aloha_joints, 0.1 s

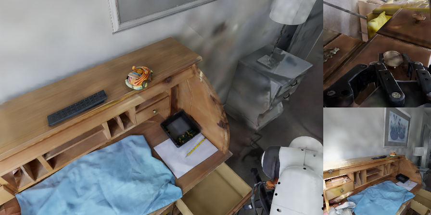R joints -59 64 -22 -101 51 92 -102, 176 -323 81, 39 80 -46, 2 49 87, 33. Camera 170 206 1171, 54 -41 -74, -61 -80 0
[-1.022, 1.121, -0.390, -1.767, 0.882, 1.606, -1.781, 0.38]

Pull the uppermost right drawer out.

[-1.040, 1.137, -0.407, -1.762, 0.835, 1.581, -1.821, 0.00]
